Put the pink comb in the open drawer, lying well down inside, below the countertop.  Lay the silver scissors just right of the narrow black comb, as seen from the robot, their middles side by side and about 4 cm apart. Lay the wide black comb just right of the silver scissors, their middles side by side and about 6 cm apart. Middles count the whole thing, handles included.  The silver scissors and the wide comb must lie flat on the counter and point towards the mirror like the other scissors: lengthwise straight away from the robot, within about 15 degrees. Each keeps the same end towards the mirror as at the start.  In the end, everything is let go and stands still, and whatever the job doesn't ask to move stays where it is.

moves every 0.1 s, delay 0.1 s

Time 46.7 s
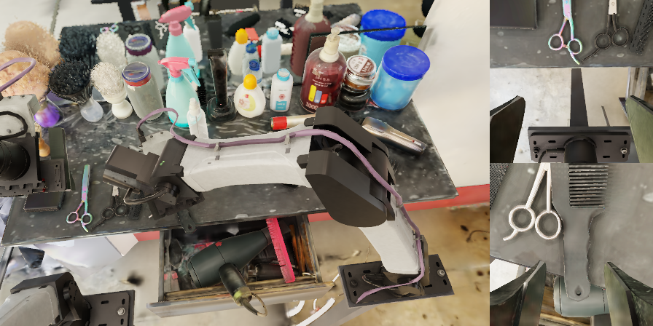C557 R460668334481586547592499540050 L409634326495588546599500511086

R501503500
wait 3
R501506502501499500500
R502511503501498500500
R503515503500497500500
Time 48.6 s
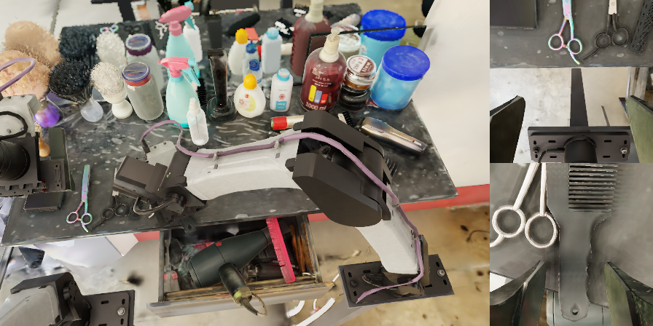C557 R461676334479586546590499544050 L409634326495588546599500511086

R502503500
R503502499
R504502499
R504502499
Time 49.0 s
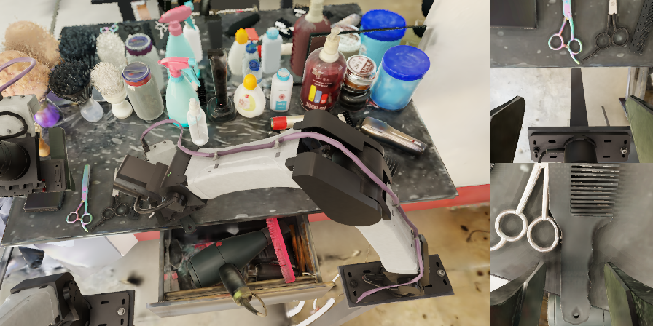C557 R460676335478586546590499544050 L409634326495588546599500511086

R503502499500500498464
R504501499500500498464
R504501499500500498478
R503501499500500498488
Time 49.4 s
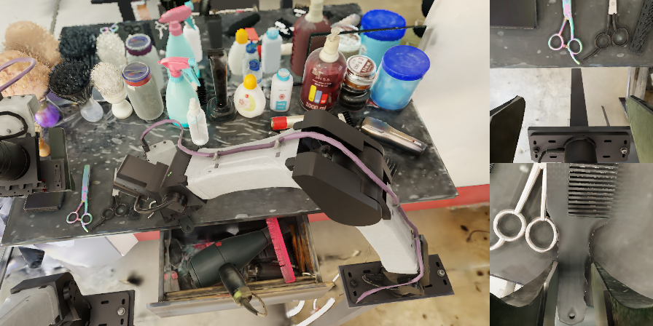C557 R460676335478586546590499544027 L409634326495588546599500511086

R503501499500500498488
R503501499500500498488
R503501499
R503501499
R502501499
R502501499
R502501499
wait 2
R502501500
R503493504500502499490
R503484509500504499490
R504481516500511499490
R503479525500517501490
R499483526502519503490
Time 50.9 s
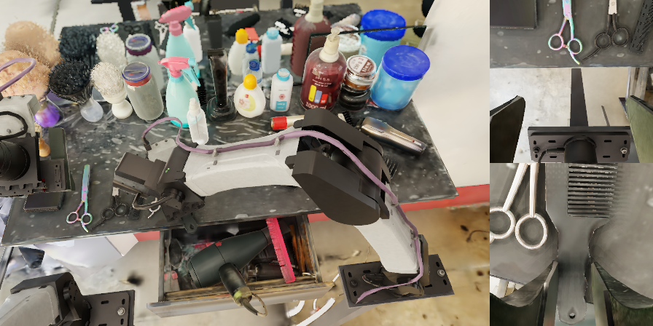C557 R462675336483588545591496541027 L409634326495588546599500511086

R498488523503517504490
R496492515504512505490
R493494511504508505490
R491492510504505506490
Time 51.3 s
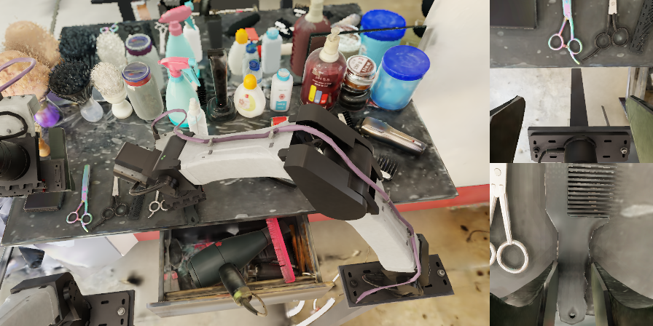C557 R464676340491588546595495530027 L409634326495588546599500511086

R491493510504504505490
R491493510504504505490
R491493509504504505490
R491493509504503505490
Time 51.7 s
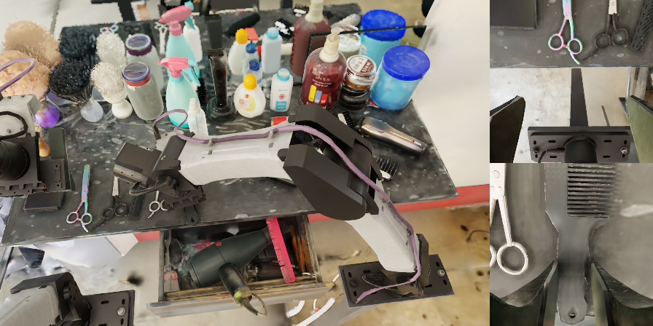C557 R464676340491588546596495528027 L409634326495588546599500511086

R491493509504503505490
R491493509504503505490
R491493509504503505490
R492493509503503504490
R492494508503502504490
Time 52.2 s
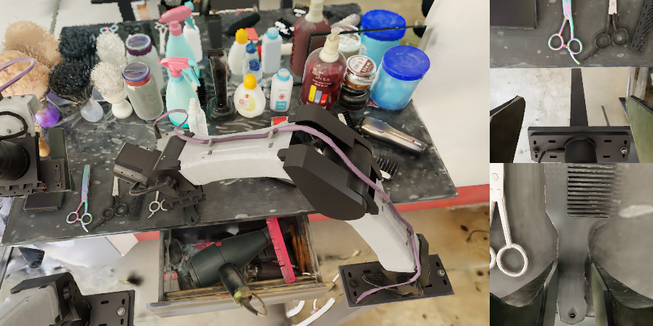C557 R464676341491588547596495527027 L409634326495588546599500511086

R492494507502501504490
R493494505502501504490
R493494503501500503490
R494495501
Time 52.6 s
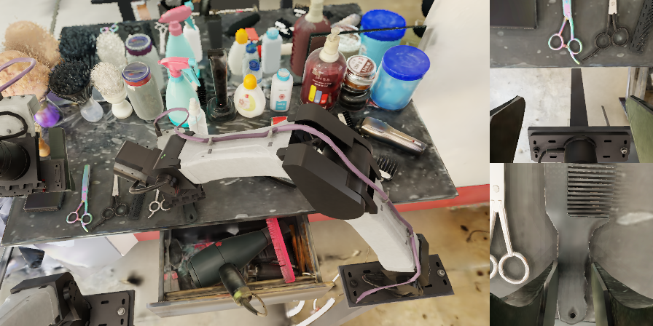C557 R464676342491587549597496525027 L409634326495588546599500511086

R496496500
R498498499
hold
hold
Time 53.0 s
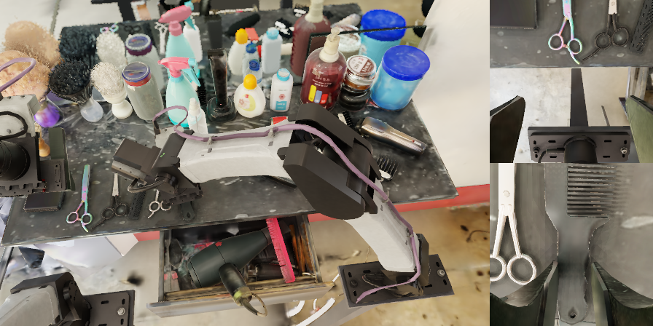C557 R462675343490586550597497525027 L409634326495588546599500511086

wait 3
R500501499
R500503498
R500503498500500501514
R500503498500500500512
R501503498500500500509
R503503498
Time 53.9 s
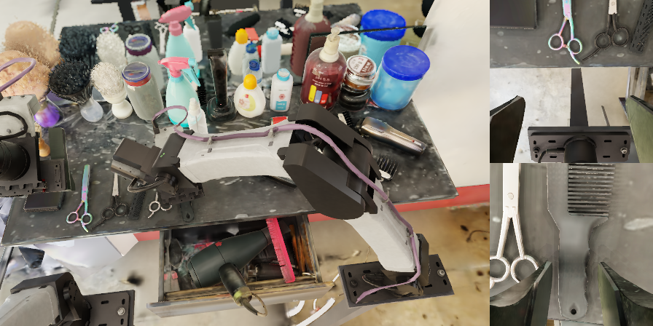C557 R462675343489586550597498525039 L409634326495588546599500511086

R503503498
R504503498
R504503498
R504502498
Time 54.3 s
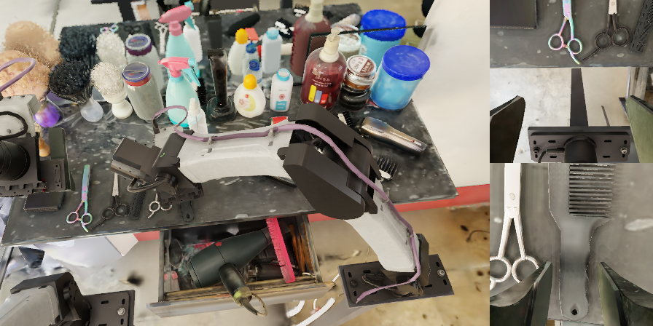C557 R462675343488586550597499525039 L409634326495588546599500511086

R504488498
R504474499
R517458499499501499505
R528442499499502500505
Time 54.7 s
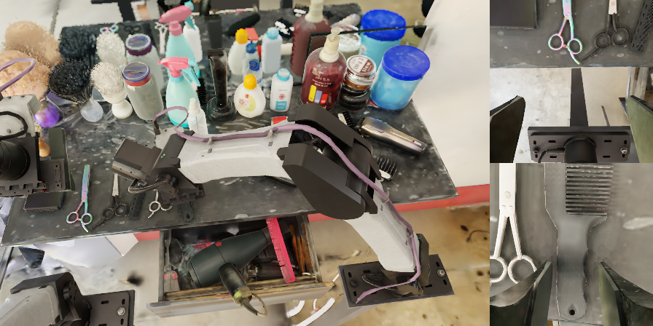C557 R463675343490586550597497525039 L409634326495588546599500511086

R548433498499503501514
R566435498499505501511
R581447497497505499516
R583456495496505497510
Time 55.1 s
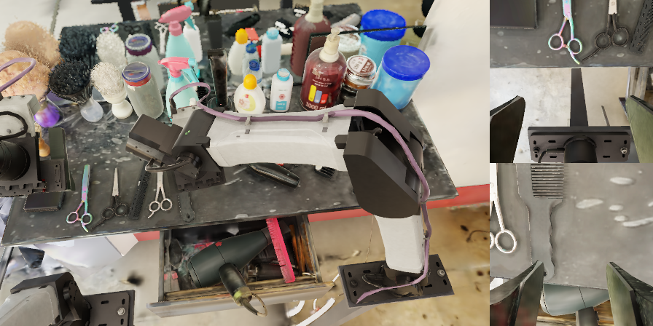C557 R475657343489585551598500521055 L409634326495588546599500511086

R582461493495504497516
R580462490494503497511
R575464488494501497515
R571467487493500496509
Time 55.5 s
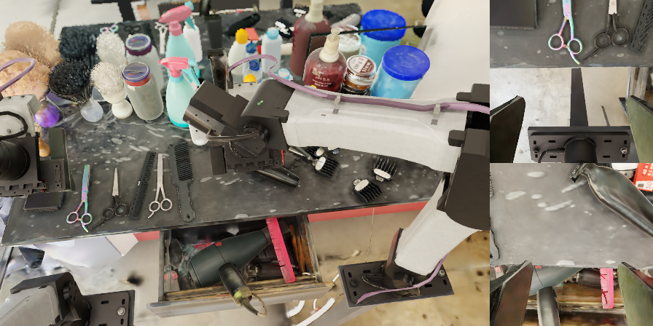C557 R499644345493585552599501512074 L409634326495588546599500511086

R559475486493499496509
R550483485493498496505
R536490484493497496505
R527494484493496496500
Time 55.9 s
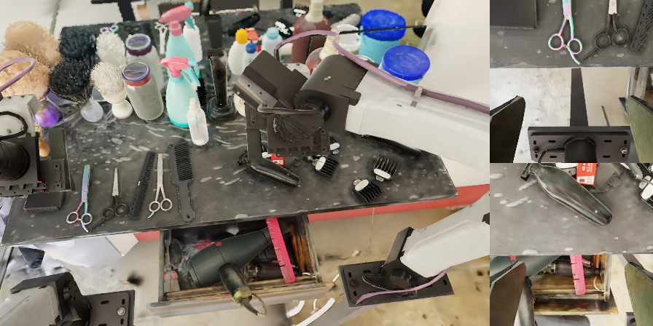C557 R515635346495585552600501508085 L409634326495588546599500511086

R517497486493496497500
R512498487494496498500
R509498488495496499500
R507498489496497499500
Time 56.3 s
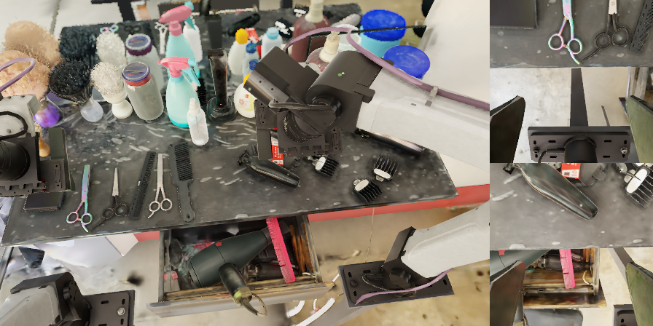C557 R519635345497587550600499508086 L409634326495588546599500511086

R507498489496497500500
R507498489496497500500
R506498491496497500500
R504499494497498500500
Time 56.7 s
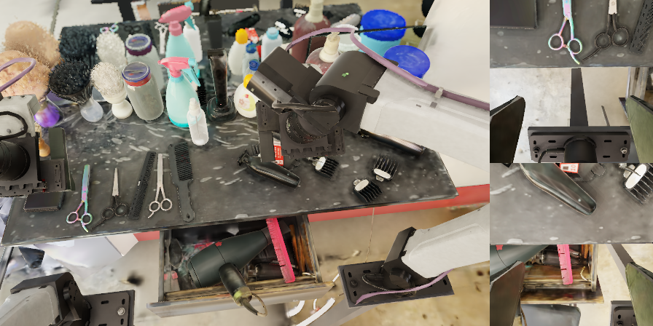C557 R520634343496587548599499510086 L409634326495588546599500511086

R502500497
hold
hold
hold
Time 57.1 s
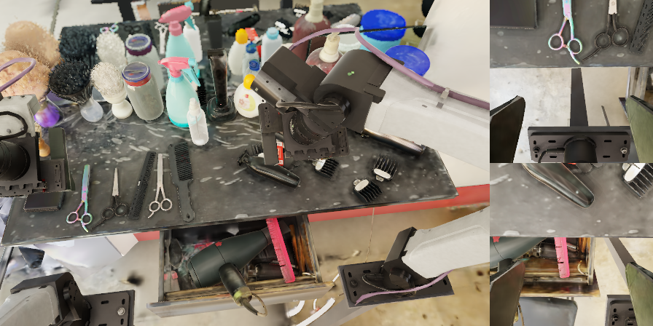C557 R521634342496589546599499512086 L409634326495588546599500511086

hold
hold
hold
hold
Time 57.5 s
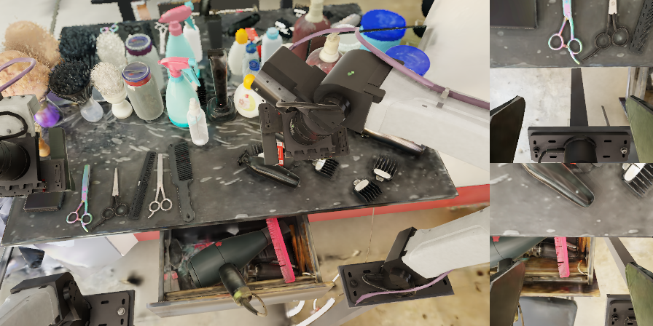C557 R521634342496589546599499512086 L409634326495588546599500511086

hold
hold
hold
hold
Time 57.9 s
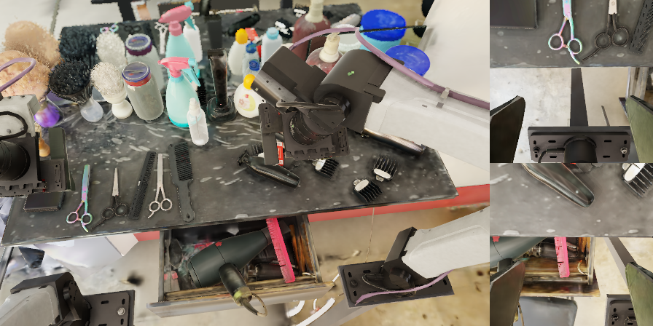C557 R521634342496589546599499512086 L409634326495588546599500511086

hold
hold
hold
hold
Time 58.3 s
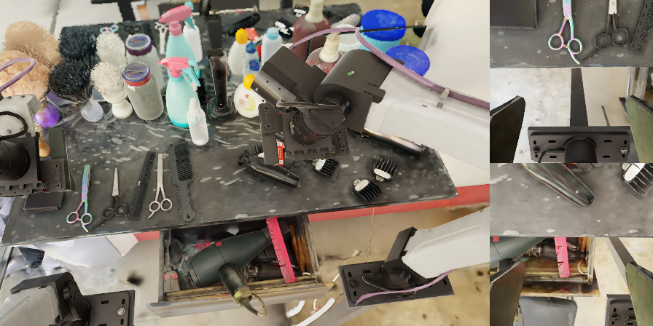C557 R521634342496589546599499512086 L409634326495588546599500511086

done
